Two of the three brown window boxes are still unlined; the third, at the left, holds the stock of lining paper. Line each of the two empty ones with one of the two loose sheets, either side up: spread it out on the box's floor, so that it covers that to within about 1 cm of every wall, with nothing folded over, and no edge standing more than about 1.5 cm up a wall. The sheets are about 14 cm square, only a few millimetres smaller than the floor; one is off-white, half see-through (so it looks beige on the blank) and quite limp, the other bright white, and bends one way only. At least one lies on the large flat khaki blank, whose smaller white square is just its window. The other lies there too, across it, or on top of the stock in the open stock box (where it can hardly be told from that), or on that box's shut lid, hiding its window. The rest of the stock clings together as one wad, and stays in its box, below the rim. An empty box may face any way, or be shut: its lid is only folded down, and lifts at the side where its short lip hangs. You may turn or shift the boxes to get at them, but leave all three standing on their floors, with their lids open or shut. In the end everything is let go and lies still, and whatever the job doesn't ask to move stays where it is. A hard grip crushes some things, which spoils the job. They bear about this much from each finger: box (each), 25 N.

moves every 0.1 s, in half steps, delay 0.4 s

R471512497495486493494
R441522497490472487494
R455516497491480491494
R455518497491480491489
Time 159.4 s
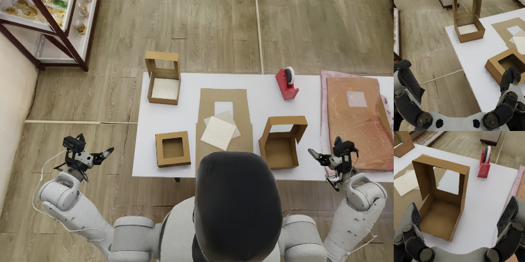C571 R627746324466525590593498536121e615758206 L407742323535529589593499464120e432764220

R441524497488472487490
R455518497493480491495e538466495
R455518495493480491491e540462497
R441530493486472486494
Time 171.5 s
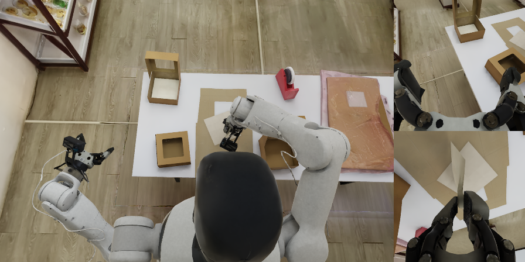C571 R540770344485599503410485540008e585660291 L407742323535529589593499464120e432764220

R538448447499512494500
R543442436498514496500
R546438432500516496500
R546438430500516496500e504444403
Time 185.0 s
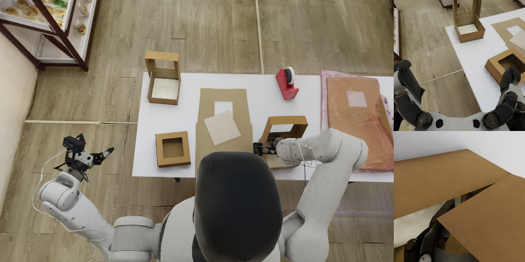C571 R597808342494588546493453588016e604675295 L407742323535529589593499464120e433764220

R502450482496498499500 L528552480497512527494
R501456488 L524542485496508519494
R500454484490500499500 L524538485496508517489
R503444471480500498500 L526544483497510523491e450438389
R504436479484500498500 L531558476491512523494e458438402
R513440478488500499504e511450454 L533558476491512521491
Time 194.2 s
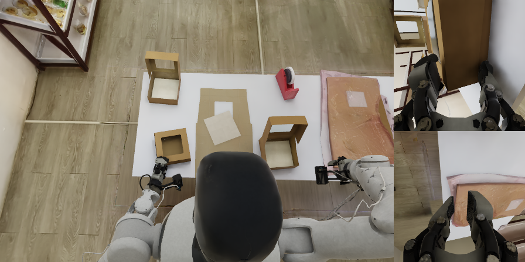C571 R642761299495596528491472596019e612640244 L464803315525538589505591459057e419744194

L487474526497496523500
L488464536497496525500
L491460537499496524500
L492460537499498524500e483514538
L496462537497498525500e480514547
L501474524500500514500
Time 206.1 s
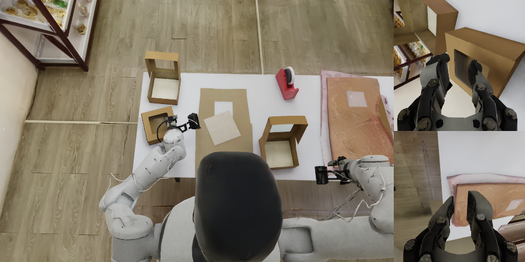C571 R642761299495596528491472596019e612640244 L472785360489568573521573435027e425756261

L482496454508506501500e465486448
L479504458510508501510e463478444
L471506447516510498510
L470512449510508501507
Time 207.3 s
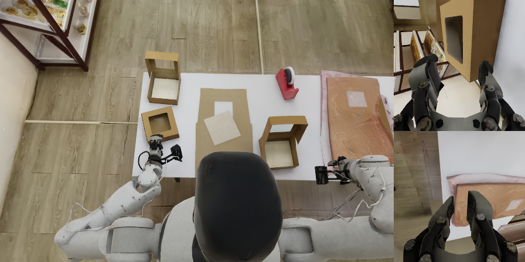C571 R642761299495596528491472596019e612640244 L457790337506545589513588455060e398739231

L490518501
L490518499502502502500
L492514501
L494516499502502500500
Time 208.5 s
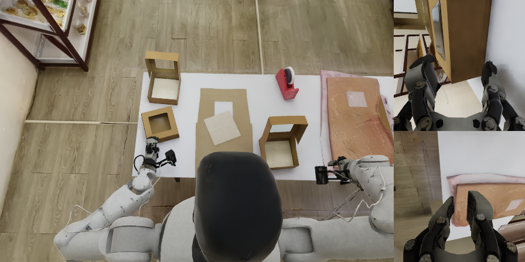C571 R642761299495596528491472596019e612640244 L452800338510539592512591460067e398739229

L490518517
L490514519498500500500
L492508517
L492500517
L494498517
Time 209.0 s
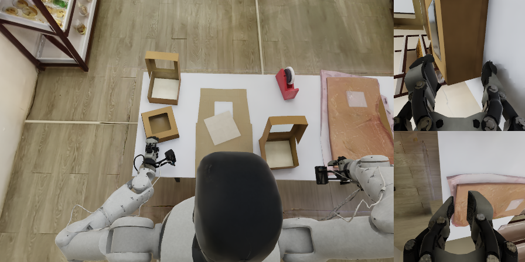C571 R642761299495596528491472596019e612640244 L451802339510539592512591460067e399740230

L494498517
L496496515
L496494515
L497492510
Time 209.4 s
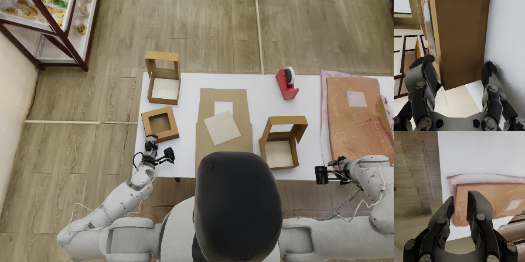C571 R642761299495596528491472596019e612640244 L450804342511540591512590459067e400741231

L497490506
L497486504501500506500
L499480504499500510500
L500476504498500514500
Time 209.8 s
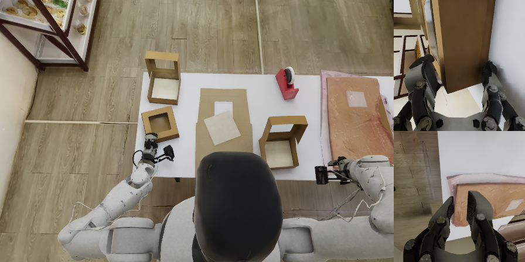C571 R642761299495596528491472596019e612640244 L449804344511540591512590459067e400741232

L500476504498502514500
L503476506498502514500
L500476504496500517500
L504474503496500517500
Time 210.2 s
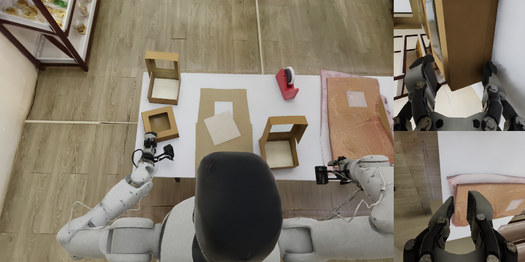C571 R642761299495596528491472596019e612640244 L448802344508542590507590458067e399740233

L505472505498502516500
L505472505498502518500
L505472505496502519500
L507472505496502519500
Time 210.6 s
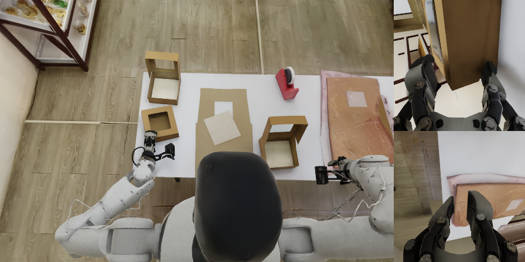C571 R642761299495596528491472596019e612640244 L448798345503546589497589454067e398739234

L507472505496500519500
L506482503499500510500
L506490503
L502496502
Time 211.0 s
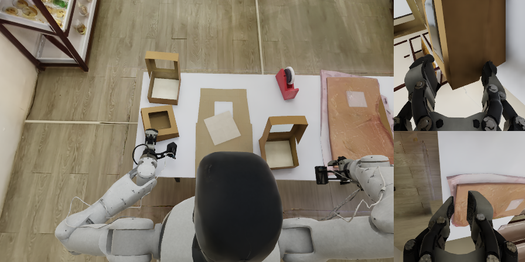C571 R642761299495596528491472596019e612640244 L448793345497549587484586451067e398739237

L502496502
L502496502
hold
hold
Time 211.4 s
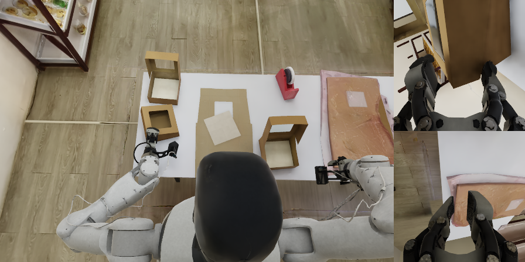C571 R642761299495596528491472596019e612640244 L449791345493550587479584450067e399739238

hold
L502490504497500508500
L507478505494500517500
L511470507496502519500
L513472506496502521500
L511474507495500521500
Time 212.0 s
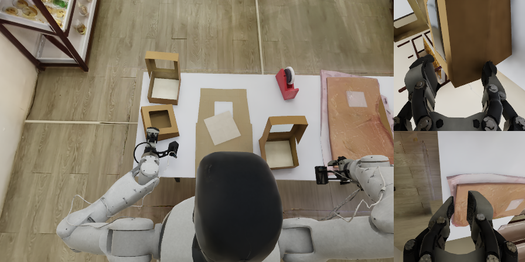C571 R642761299495596528491472596019e612640244 L449790346493550586477583450067e399740239

L515472508495500521500
L515472508495500521500
L517474508495502521500
L510484513496502517500
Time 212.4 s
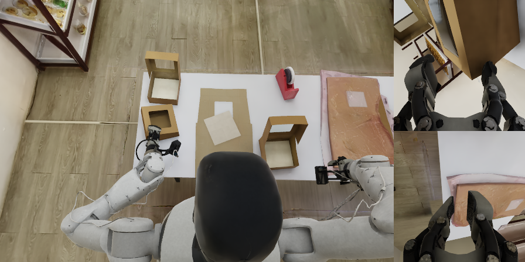C571 R642761299495596528491472596019e612640244 L450785346485552584465577447067e401742243

L502494516497500510500e502492534
L487506522499498506500e490478533
L478508531
L483502526500500498506
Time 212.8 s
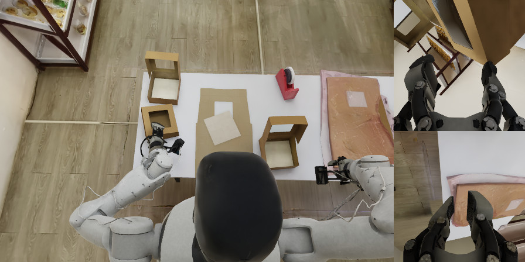C571 R642761299495596528491472596019e612640244 L453780348477552582453568444067e406745248

L493492521500500496506
L504478518501500494512
L510470515503500492510e491478521
L516466514503502490514e487474524
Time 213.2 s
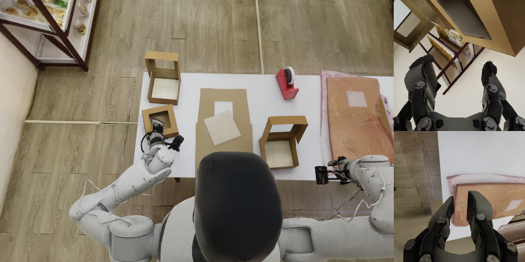C571 R642761299495596528491472596019e612640244 L451781352476552582451566443068e405743253

L514464514505504491510
L516466514505502489514
L516468512503500490510
L518464512503500488508e496484517
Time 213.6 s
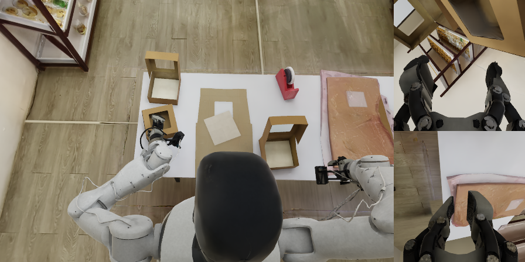C571 R642761299495596528491472596019e612640244 L453777355479553582455569444081e404741256

L517466510504500485500e492480515
L515462508506500487500
L517468504504500485500
L519466506504500483500
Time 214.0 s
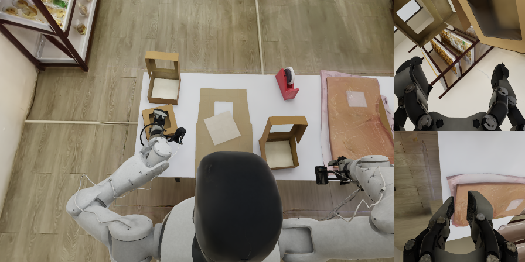C571 R642761299495596528491472596019e612640244 L456770358484553584460574446097e404739258

L521468507506500483500
L523468509506500481500
L525472507504500479500e499494508
L527472509505500479500e501496508
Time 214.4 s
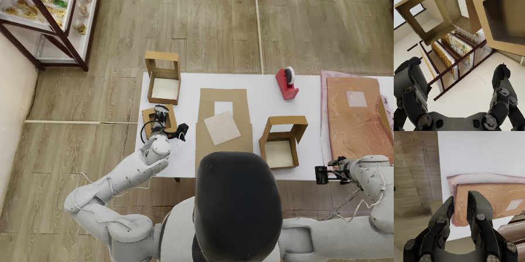C571 R642761299495596528491472596019e612640244 L460764359489551585468579448099e403737260

L527474509506500481500
L527482507506500481500
L525484507504500483500
L521492504503500488500
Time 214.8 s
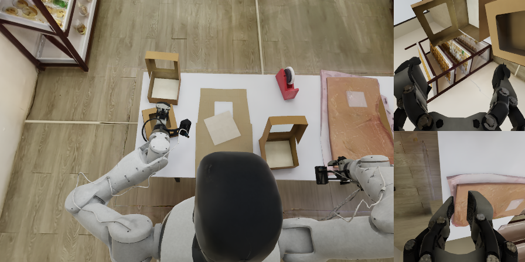C571 R642761299495596528491472596019e612640244 L465758361496549587479585451099e404737261

L510496503501500492500
L506498503501500494500
L508498503501500494500
L510500503501500492500
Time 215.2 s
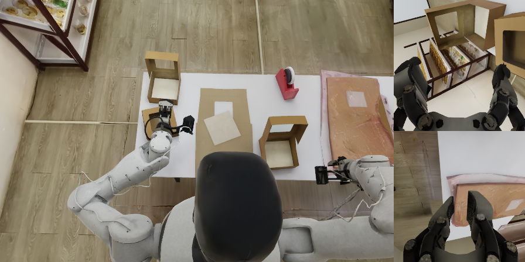C571 R642761299495596528491472596019e612640244 L470754362502546589490588454099e405738263

L508498503501500492500
L506498503501500494500
L506500503501498494500
L504502501
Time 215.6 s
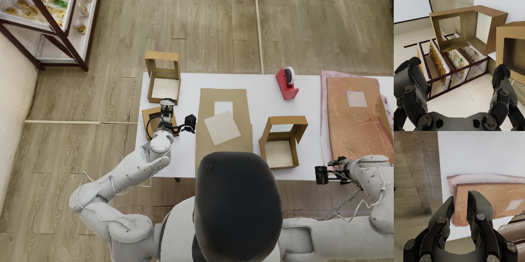C571 R642761299495596528491472596019e612640244 L473753362505545589494589456099e406739263

L500504502
L496504502
L496504500
L496502500
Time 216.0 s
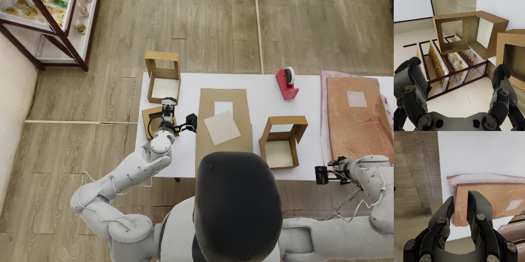C571 R642761299495596528491472596019e612640244 L475752363507543590498590457099e407740263

L496502500
hold
hold
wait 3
L504502500e498498500
